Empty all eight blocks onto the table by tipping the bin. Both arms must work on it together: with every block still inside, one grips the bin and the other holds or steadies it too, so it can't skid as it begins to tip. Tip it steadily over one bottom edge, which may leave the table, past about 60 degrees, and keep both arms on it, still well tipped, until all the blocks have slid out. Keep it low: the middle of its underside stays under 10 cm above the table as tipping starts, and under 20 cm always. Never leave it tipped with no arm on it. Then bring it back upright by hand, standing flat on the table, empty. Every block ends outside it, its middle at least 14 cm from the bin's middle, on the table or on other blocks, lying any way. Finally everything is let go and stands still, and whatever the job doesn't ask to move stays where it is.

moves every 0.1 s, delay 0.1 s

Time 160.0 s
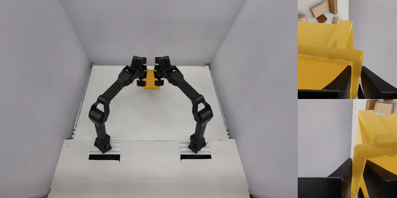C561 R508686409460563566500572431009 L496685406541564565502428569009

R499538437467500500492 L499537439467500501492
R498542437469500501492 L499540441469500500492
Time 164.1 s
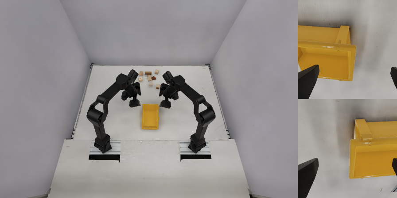C561 R519718367459591492500491400086 L485715367541591492500508600086

hold
hold
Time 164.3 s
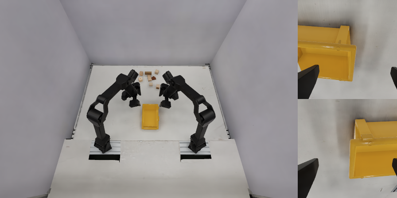C561 R519718367459591492500491400086 L485715367541591492500508600086

hold
hold
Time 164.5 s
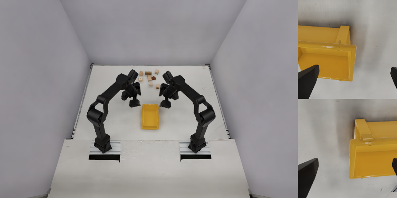C561 R519718367459591492500491400086 L485715367541591492500508600086

hold
hold
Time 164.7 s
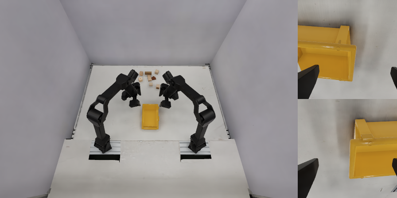C561 R519718367459591492500491400086 L485715367541591492500508600086

done
